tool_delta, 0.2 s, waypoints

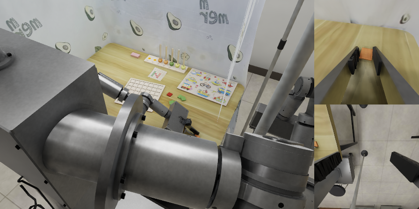R 405 730 491, 0 100 4, 87 2 -50, 96. L 173 874 633, 77 59 -24, -30 0 -96, 25. Camera 890, -1 72 69, 100 1 0

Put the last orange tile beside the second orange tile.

L514498489501500500492
